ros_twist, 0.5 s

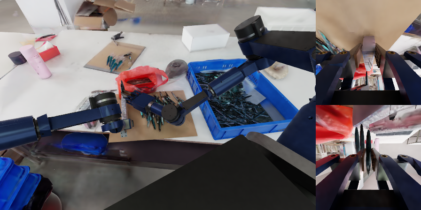R 603 -135 136, 90 41 -16, -41 91 0, 11. L 475 -80 53, 56 -17 -81, 29 96 0, 24. Base. Head -27 48. Camera 16 -29 683, 59 -31 -74, -46 -89 0

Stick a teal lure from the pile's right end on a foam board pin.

right_twist: {linear: {x: 0.005, y: 0.005, z: -0.016}, angular: {x: 0.00, y: -0.01, z: -0.02}}
right_gripper: {position: 0.000}
left_twist: {linear: {x: 0.000, y: 0.000, z: 0.000}, angular: {x: 0.00, y: 0.00, z: 0.00}}
left_gripper: {position: 0.019}
cmd_vel: {linear: {x: 0.000, y: 0.000}, angular: {z: 0.000}}
head: {pan: 0.00, tilt: 0.00}
